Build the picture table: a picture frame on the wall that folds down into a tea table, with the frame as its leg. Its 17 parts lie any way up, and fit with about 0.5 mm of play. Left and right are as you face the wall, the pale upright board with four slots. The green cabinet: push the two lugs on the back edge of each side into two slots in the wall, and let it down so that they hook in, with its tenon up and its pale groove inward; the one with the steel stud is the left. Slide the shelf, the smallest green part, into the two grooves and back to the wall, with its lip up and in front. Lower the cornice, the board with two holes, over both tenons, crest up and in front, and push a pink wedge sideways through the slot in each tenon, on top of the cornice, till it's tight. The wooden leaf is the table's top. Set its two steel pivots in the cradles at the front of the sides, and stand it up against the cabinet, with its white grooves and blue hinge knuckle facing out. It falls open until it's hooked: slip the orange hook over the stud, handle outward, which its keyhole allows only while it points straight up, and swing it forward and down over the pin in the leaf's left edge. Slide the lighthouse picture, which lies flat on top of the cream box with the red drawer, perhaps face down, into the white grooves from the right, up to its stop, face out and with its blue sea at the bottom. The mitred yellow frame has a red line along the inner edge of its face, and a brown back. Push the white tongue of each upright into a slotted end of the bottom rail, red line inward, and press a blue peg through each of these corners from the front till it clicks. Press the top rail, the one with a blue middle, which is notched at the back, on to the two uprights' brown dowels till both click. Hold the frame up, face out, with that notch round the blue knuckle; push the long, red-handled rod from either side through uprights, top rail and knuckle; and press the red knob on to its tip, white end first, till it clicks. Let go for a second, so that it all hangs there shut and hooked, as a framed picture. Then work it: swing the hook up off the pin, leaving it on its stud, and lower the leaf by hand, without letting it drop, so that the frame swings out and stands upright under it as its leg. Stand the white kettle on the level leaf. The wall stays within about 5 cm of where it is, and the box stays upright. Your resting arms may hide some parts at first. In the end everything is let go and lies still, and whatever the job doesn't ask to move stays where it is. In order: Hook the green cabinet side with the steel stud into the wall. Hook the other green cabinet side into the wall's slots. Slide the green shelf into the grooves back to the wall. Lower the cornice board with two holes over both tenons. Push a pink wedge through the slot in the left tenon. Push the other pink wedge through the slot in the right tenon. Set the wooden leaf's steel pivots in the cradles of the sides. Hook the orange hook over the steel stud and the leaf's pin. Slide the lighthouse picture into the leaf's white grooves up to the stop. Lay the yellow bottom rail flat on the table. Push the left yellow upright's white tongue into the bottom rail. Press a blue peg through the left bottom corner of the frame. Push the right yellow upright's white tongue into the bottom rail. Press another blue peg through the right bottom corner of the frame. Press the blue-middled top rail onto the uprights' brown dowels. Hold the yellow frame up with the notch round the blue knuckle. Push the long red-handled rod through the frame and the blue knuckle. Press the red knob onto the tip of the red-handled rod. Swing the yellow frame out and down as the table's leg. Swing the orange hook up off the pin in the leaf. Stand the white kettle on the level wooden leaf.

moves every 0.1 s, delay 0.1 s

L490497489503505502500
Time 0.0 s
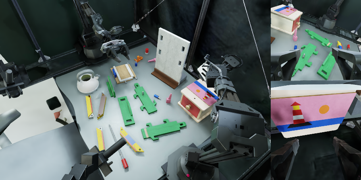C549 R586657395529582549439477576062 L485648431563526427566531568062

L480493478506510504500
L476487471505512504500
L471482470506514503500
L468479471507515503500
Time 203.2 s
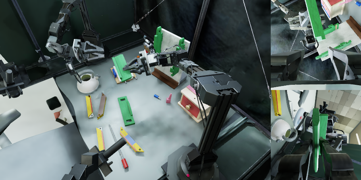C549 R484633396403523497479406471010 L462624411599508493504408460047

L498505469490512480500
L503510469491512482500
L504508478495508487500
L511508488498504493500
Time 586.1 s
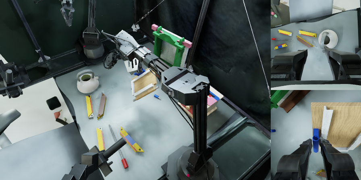C549 R507644407533591525506524403012 L420607444493588453541460418033

R527486505519509489490 L496502495
R525486505519508489490 L497502495
R524484505520507490490 L496502495
R523482506521506491490 L496503495
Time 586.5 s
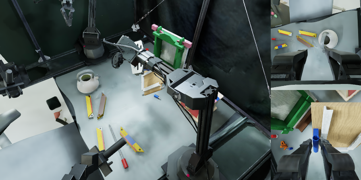C549 R517639409547579539498546411012 L420607444493588453541460418033

R521480506522505491490 L496502495
R519479506523503491490 L496502495
R517478506523502492490 L496502495
R514476505523500492490 L497501495
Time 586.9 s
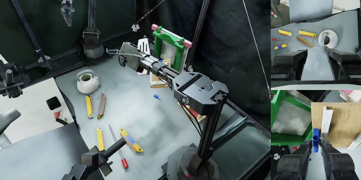C549 R525632411556562555497568427012 L420607444492588453541460418033

R511475504524498493490 L497501496
R509476504524497493490 L498501496
R505475503524495494490 L497501496
R503476503523494494490 L498502496
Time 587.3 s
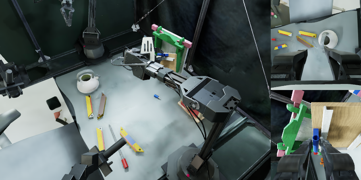C549 R530623412559540570502586449012 L419607444492588453541460418033

R499476503523492495490 L497502496
R496477503523490496490 L498502496
R492479501522488496490 L498501496
R488479500521487496490 L498501496
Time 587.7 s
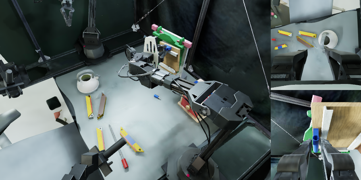C549 R531614412553517583508597475012 L419607444492588453541460418033

R485482500520485497490 L498501496
R483486500519484498490 L497502496
R482495507518483498490 L498502496
R482504514516482498490 L498501497
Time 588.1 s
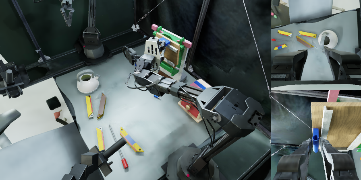C549 R527609412537496593509600501012 L419607444492588453541460418033

R491513520510488497490 L499501497
R499519522503495496490 L498501497
R501521521500498496490 L498500497
R500520517499499497490 L498500497
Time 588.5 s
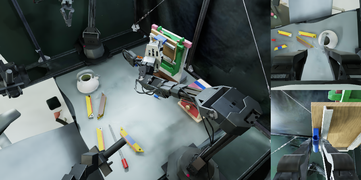C549 R526611418528487595509599511012 L419607444492588453541460418034

R500517514 L498501497
R499516512 L499501497
R499515511 L499501497
R499513511 L499501497
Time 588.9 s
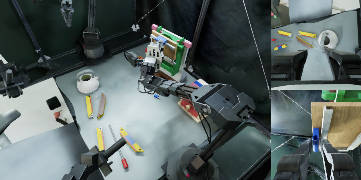C549 R527614421528487595510599510012 L419607444492588453541460418034

R499512511 L499500497
R500512511 L499501497
R499509509 L498501497
R497507507 L498501497
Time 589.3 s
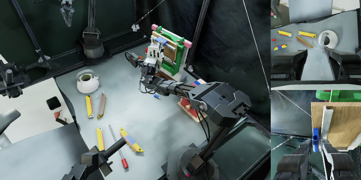C549 R528617423528487595511599510012 L419607444492588453541460418034

R496505505 L499501497
R496504505 L499500498
R496504505 L498500498
R496505505 L498500498
R496505505 L498501497
R496503505 L499501498
R496504505 L498500498
R496504505 L499501497
R496503504 L499501497
R496504505 L499501497
R496504505 L498500498
R497504504 L498501497
R496504505 L499501498
R496504504 L498501497
R497504504 L498500498
R496504505 L498500498
R497508505 L499500498
R497512505 L498501497
R498513505500500500490 L499501497
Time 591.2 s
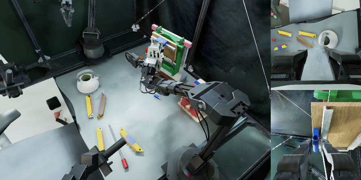C549 R528618424528487595510599510012 L419607444492588453541460418034

R499515505 L498501497
R499516505 L498500497
R499517504 L499501497
R499515503 L499500498
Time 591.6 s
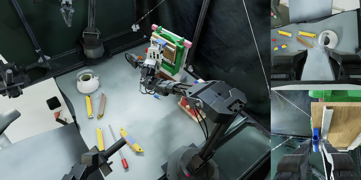C549 R528620424528487595509599510012 L419607444492588453541460418034

R500513503 L498501497
R499510503 L499501497
R499509503 L498500498
R498510503 L499500498
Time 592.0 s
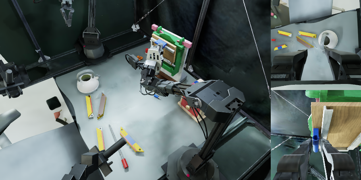C549 R528621425528487595509599510012 L419607444492588453541460418034

R499510503 L499500498
R498508503 L499500498
R499508502 L498500498
R498508502 L499500498
R499509503 L499501498
R498508502 L498500498
R499509503 L498500498
R499508502 L498500498
R499508502 L499500498
R498509503 L499501497
R498508503 L499501498
R498509504498500498490 L498500498
R498509505498500497490 L499500498
R498509505 L499500498
R498508504 L499500498
R498507504 L498501498
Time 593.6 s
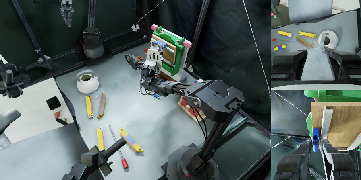C549 R528622425528488595510599509012 L419607444492588453541460418034

R498506504 L499500498
R497507504 L499501498
R498506504 L499500498
R498507504 L498500498
R498507503 L499501498
R498506504 L499500498
R498506504 L499500498
R498507504 L499500498
R498506504 L499500498
R498507504 L499500498
R497506504 L499500498
R498506504 L499500498
R498507504 L498501498
R498506504 L499500498
R498507504
R497506503
R498507504
R498506504
R497506504
R498506504
R498506505
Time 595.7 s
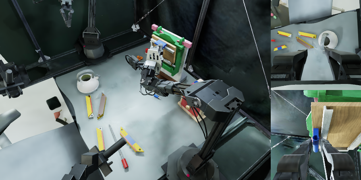C549 R528622425528489595511599508012 L419607443492588453540460418034

R497504504501499499490
R499501503
R500500502
hold
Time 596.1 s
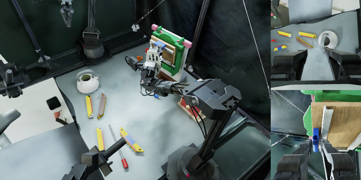C549 R527623426527488596512599509012 L419607443492588453540460418034

R500500502
hold
hold
R499501501
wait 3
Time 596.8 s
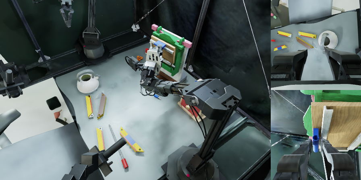C549 R527623426527488596512599509012 L419607443492588453540460418034

hold
hold
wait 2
R499502501
R500506500
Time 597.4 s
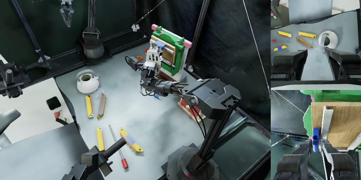C549 R527624426527488595512599509012 L419607443492588453540460418034

R500509499
R501512499
R501514498
R501514498499500499490
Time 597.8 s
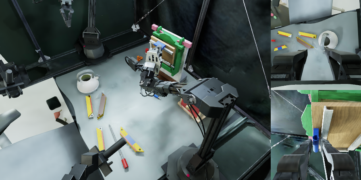C549 R527625426527486595511599511012 L419607443492588453540460418034

R502513497
R502514498
R501517497
R502518498
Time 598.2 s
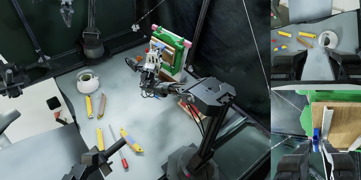C549 R527626426528484595511599513012 L419607443492588453540460418034

R501517498497500499490
R501517498496500500490
R501516498496500499490
R501516499496500499490
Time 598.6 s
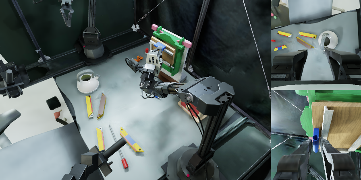C549 R527626426528483594511598515012 L419607443492588453540460418034

R501517498495500499490
R501516499495500499490
R501516498495500499490
R500516498495500499490
R500515498496499499490
R501516499495499499490
R501516499495500500490
R501517498495500500490
R500516499495499499490
R500516498495499499490
R500515498495500499490
R500516499495500499490
R501516499495500499490
R501512498495500499490
R500508497496500499490
R501504497496500498490
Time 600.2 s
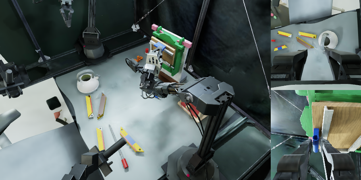C549 R528626426528483594511598515012 L419607443492588453540460418034

R502500497496501498490
R502496496497501498490
R502493495
R502494496
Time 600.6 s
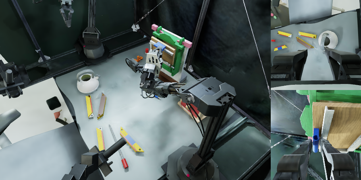C549 R528625426528485595513598512012 L419607443492588453540460418034

R502495496
R501497497
R500496497
R499496497
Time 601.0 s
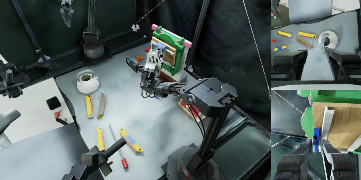C549 R528625425529486595514598511012 L419607443492588453540460418034

R500496497
R500496497
R500496497
R500497497
R500497497
R500498498
R499500498
R499501498
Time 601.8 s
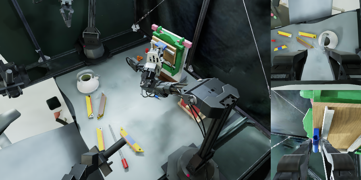C549 R529624425529485595513598511012 L419607443492588453540460418034

R499502499
R499502499
R499501499
R499501499
R499501499
R499501499
R498501498
R499501499
R499504499
R499507499
R499510499
R499513499
R499514499
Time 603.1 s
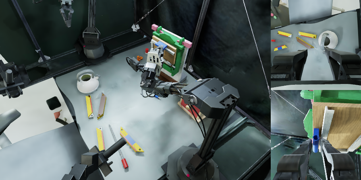C549 R529624425529485594512598512012 L419607443492588453540460418034

R500514500
R498516500
R499517500
R498517500
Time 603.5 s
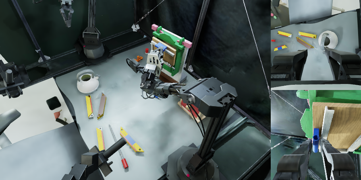C549 R529626425529484594513598513012 L419607443492588453540460418034

R499516500
R500513500
R500510499
R500510499
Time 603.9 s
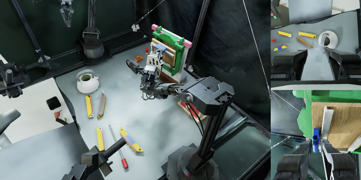C549 R528628425529484595513598513012 L419607443492588453540460418034

R500510499
R500510499
R500510500
R500510500
R500509499
R500510499
R500510500
R500510500
R500510500
R500510500
R500510499
R500510500
R499510499
R500510500
R500510499
R501509501497501500490
R503508502495502502490
R503506504494502504490
R504504504494502505490
R503502503496501504490
R502503502498501502490
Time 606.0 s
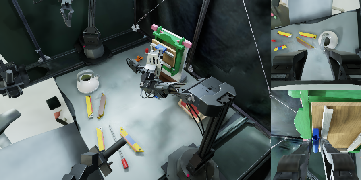C549 R529628426530490595509599507012 L419607443492588453540460418034

R502504501
R501504501
R502503501
R502503501
R501503501
R501504500
R502504501
R501504501
R501504500
R500504500
R501504501
R502504501
R501504501
R500504500
R500504500
R502503503497500502490
R505501505495501505490
R504501504495501504490
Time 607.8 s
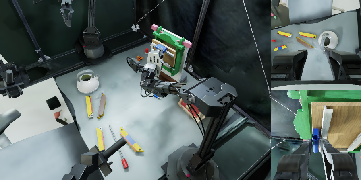C549 R530628427531493595507600505012 L419607443492588453540460418034

R504501504495500504490
R504501505495500505490
R504501504496500504490
R504501505496500504490
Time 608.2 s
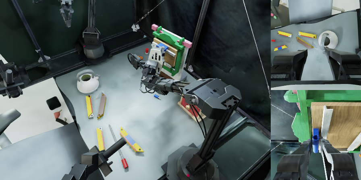C549 R531628428532499595502600500012 L419607443492588453540460418034

R504501506495500505490
R504501505496500504490
R504501504497500502490
R505502503
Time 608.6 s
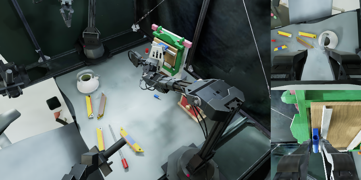C549 R531627429531505595497600496012 L419607443492588453540460418034

R505503503
R504501503
R505502503
R505502503
R505502503
R505502503
R505502503
R505502503
R505502503
R505502503
R505502502
R505501502
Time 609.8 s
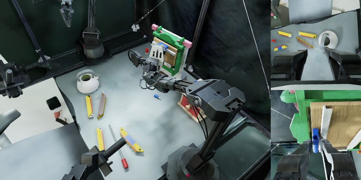C549 R531627429530505595497600495012 L419607443492588453540460418034

R505502502
R505501502
R505502502
R504503502
R505503502
R505502502 L510510494502494500500
R505502502 L520520489505488500500
R505502502 L522522488506487500500
R505502502 L526525488507485499500
R504501502 L528528489508484499500
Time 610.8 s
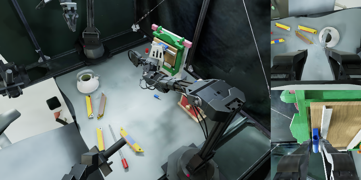C549 R531627429530505595497600495012 L426613439498590457551464422034

R505502502 L526525491507486500500
R505501502 L527525494507486500500
R504502502 L530528496508484500500
R504502502 L527525497507485500500
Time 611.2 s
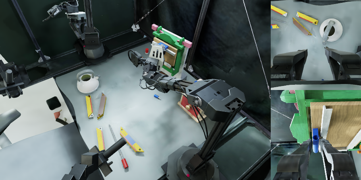C549 R531627429530505595497600495012 L435622436505594466564471429034

R504502502 L528526499507485500500
R505502502 L530527502508485500500
R505501502 L529526503507486500500
R504501502 L529526506507486500500
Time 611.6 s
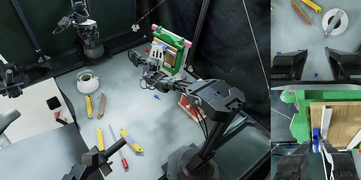C549 R531627429530505595497600495012 L445631436510597476576477439034

R504502502 L529527507507485500500
R505502502 L528526508507485501500
R505502502 L528526511507486501500
R505502502 L529527514507485501500
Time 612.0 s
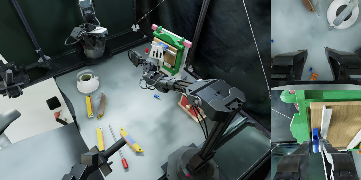C549 R531627429530505595497600495012 L455640438512598485585483450034

R505502502 L527525514507485501500
R505502502 L526526516507485501500
R504502502 L526527519507485501500
R505502502 L525526520507486501500
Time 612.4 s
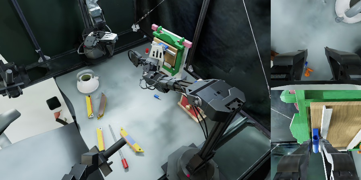C549 R531627429530505595497600495012 L464649442512599496593488465034

R506502502 L524525522507486501500
R505502502 L523526524507486501500
R504502502 L522525525507486502500
R504502502 L521525527507486502500
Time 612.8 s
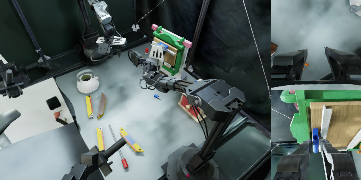C549 R531627429530505595497600495012 L473658449510599506598492480034

R505502502 L520525529507485502500
R505502502 L520526530507486502500
R505502502 L518525531507486502500
R504502502 L518523532506486502500
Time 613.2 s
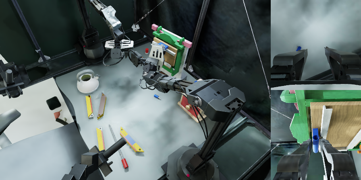C549 R531627429530505595497600495012 L480667459505599515600496496034

R505503502 L517523533506487503500
R504502502 L511517525505491502500
R505502502 L513514525504493502500
R505502502 L517514526503494501500
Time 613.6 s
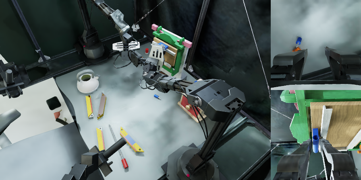C549 R531627429530505595497600495012 L486674467500598521600499508034

R504502502 L522515530503493501500
R504502502 L517511525503495501500
R504502502 L516507519
R505502502 L516504514
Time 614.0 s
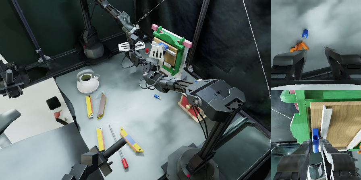C549 R531627429530505595497600495012 L492679476496597524599501515034

R505502502 L517501513
R505502502 L515500512
R504502502 L513499509
R505502502 L511499507
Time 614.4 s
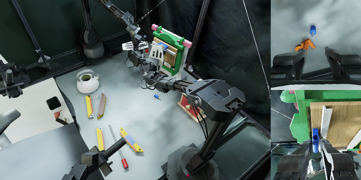C549 R531627429530505595497600495012 L497681480495597525599501516034

R505502502 L510497507
R504502502 L509498506
R505502502 L509498507
R505502502 L509498506
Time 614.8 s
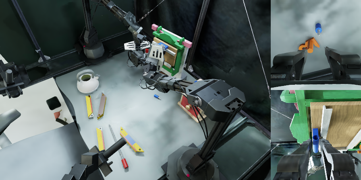C549 R531627429530505595497600495012 L499682482495597525599501515034

R505503502 L507496504
R504502502 L505496502
R505502502 L504495501
R505502502 L502496501
